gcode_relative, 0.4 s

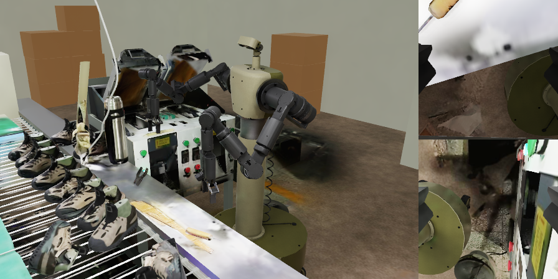R 463 -353 195, 4 15 -99, 31 -94 -13, 78. L 399 406 149, -4 -3 -100, 0 -100 3, 78. Camera 863 1675 897, -32 -88 -34, -94 34 0

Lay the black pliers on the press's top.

T1 G91 G1 X54.4 Y79.7 Z-38.7 A5.3 B-5.6 C18.0 S77.6
